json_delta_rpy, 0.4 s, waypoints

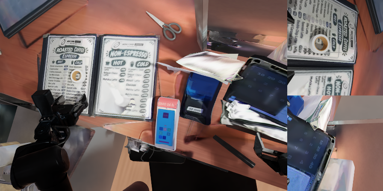R 256 -236 224, 95 13 -28, 14 -99 4, 107. L 412 368 86, 66 -4 -75, -8 -100 -2, 79. Camera 291 -59 871, 11 22 -97, -12 -97 -23

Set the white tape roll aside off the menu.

{"left": {"position": {"x": 24.3, "y": 5.4, "z": -5.0}, "rotation": {"roll": -1.6, "pitch": 2.0, "yaw": -2.4}, "grip": 0.73}}
